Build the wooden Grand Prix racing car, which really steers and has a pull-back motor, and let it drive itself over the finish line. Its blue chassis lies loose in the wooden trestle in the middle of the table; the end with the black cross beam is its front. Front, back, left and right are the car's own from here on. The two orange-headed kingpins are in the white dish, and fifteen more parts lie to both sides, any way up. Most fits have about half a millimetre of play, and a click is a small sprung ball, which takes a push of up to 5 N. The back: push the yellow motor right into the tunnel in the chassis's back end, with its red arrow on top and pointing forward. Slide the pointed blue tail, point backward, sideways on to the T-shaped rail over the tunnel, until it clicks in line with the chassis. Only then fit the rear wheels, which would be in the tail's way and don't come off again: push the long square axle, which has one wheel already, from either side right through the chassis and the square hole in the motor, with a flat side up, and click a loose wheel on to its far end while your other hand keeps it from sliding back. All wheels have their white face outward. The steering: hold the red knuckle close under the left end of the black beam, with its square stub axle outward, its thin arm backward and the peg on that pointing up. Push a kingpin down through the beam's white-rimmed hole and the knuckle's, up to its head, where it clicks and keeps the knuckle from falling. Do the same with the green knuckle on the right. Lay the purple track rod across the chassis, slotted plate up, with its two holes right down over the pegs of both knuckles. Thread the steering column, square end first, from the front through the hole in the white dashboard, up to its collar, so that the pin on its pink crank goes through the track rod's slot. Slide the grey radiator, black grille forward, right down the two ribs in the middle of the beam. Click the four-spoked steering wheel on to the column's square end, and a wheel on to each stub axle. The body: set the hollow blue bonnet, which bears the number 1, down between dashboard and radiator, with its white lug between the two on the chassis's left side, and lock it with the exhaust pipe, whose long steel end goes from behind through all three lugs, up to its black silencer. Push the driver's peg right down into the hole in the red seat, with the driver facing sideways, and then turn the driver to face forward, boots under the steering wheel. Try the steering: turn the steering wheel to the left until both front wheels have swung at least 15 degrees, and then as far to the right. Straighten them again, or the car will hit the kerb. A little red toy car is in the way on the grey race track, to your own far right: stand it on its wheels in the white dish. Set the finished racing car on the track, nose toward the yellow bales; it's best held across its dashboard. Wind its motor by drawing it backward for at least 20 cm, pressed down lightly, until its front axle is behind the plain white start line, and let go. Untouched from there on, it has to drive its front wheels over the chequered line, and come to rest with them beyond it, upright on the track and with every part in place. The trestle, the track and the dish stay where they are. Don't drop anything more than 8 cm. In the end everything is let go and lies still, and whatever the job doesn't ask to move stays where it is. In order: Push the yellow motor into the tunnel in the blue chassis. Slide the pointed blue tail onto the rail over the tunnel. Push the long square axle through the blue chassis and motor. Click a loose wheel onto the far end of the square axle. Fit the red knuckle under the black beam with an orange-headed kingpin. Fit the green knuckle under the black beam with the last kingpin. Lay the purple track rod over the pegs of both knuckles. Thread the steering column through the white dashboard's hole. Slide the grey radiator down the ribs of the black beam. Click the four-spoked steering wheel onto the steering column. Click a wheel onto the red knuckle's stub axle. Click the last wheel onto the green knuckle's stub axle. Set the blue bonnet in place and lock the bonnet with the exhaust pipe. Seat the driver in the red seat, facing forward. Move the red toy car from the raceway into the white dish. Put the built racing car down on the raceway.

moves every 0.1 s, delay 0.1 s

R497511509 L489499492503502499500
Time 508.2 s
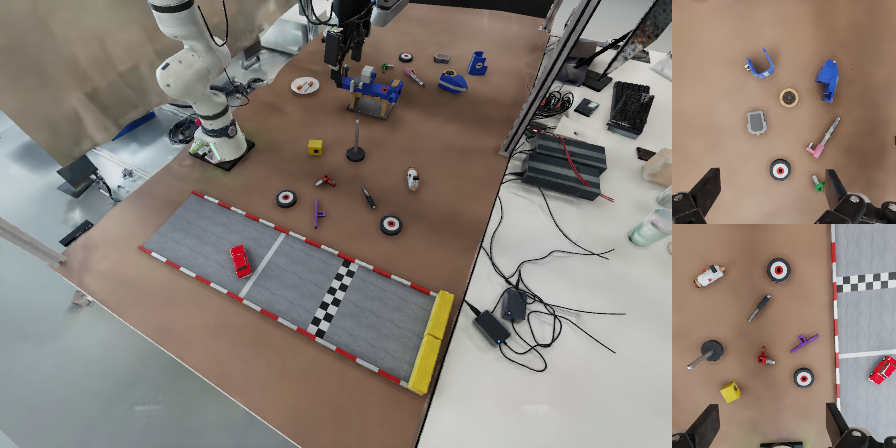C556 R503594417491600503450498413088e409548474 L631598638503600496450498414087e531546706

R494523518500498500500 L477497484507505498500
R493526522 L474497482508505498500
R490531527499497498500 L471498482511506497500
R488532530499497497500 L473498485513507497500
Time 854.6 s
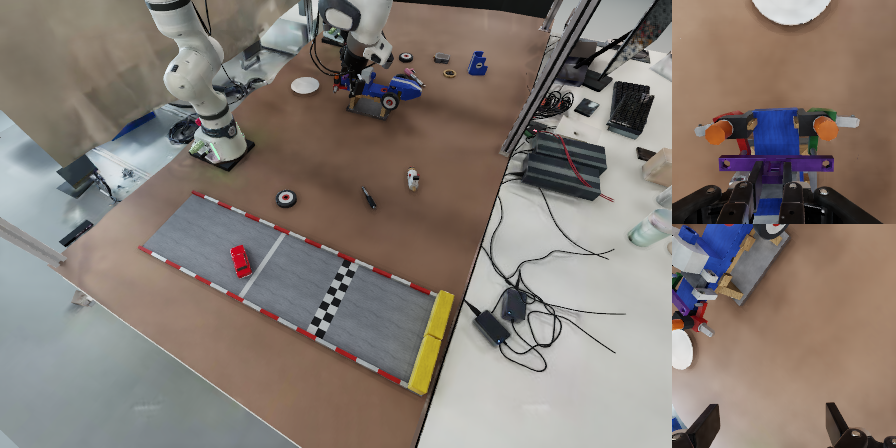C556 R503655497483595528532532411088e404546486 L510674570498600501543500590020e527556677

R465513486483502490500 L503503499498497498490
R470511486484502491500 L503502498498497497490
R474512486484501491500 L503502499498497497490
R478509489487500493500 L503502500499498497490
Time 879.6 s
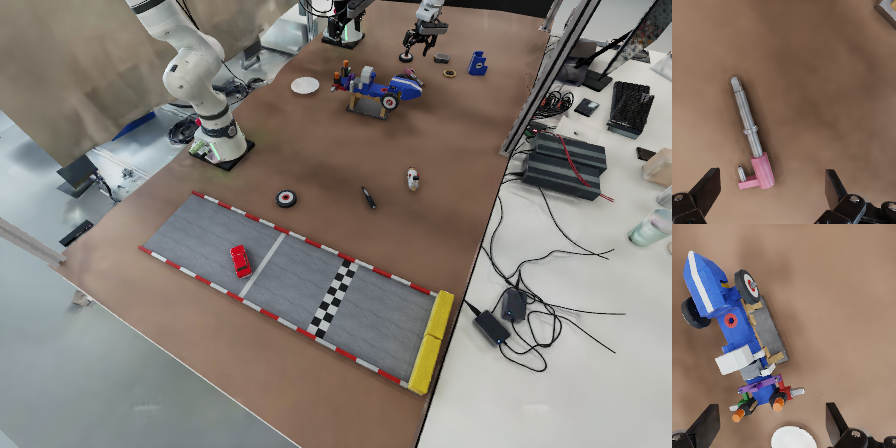C556 R508630532511597520430522431088e383545497 L590690616486599499406486470087e540553691

L513521508499483502500
L509517506498485502500
L505510502498490501500
L502508500498493501500
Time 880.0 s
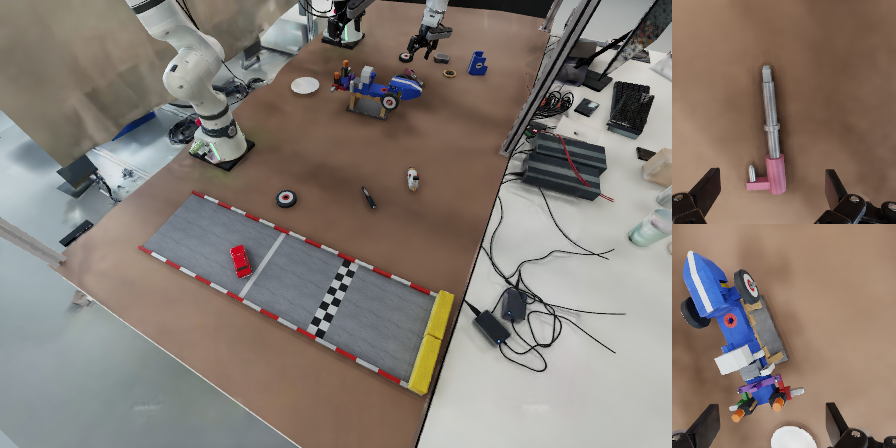C556 R507631532510597520430521431088e383545497 L594697619485599498411486457087e544555690

L499507499497495501500
L499508498497496501500
L498509499497497501500
L498509499498497501500
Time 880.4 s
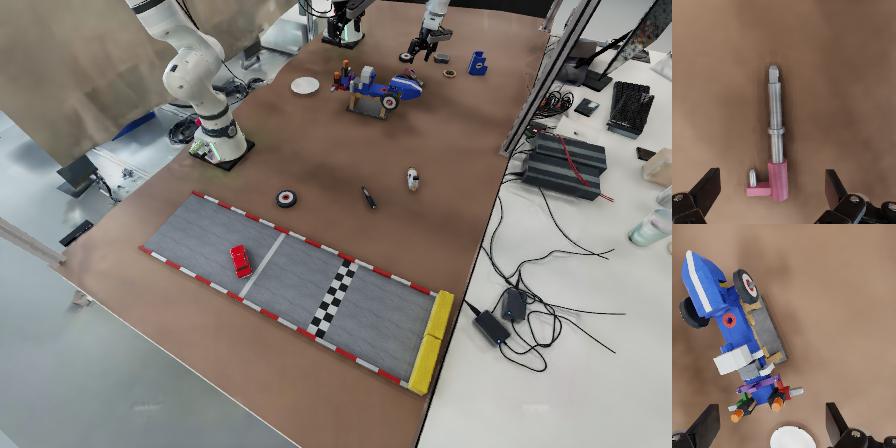C556 R507631532510598520430521431088e383545497 L594700619486599498412486455087e545556688

L498509499498497501500
L498507499498497501500
L499504499498497501500
L499501499498498501500
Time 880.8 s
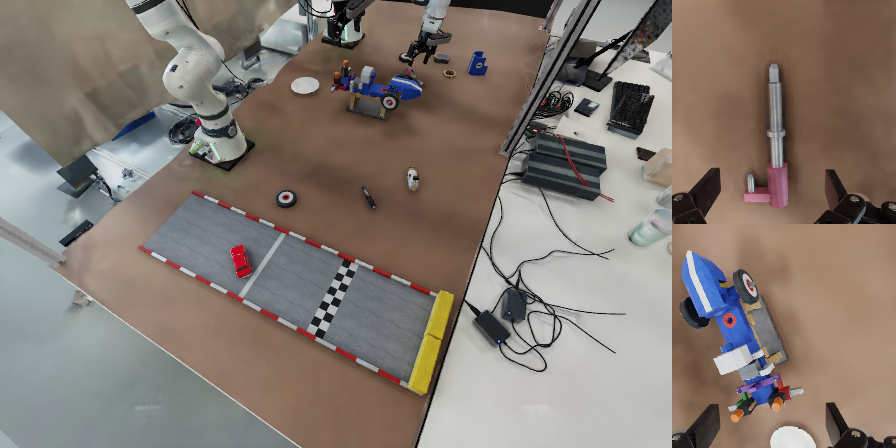C556 R507631532510597520430521431088e383545497 L593702619485599498412486454087e547557687

L499499499497498501500
L499497498497498501500
L499497498497498501500
L499498500
